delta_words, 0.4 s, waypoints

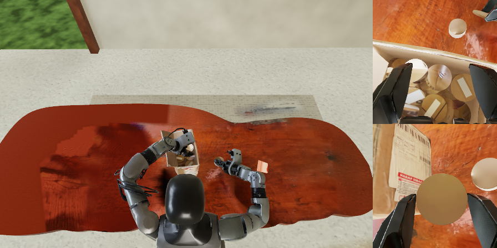R 147 1002 457, -55 58 61, 76 65 7, 49. L 4 928 497, 63 73 28, 34 8 -94, 60. Camera 1117, -1 82 57, 100 2 0

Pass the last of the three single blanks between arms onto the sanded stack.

R right 7 down 9 away 3 tipnear 2 cw 1 tipright 14 close 6 L left 16 down 7 away 8 tipnear 4 ccw 8 tipleft 2 open 1
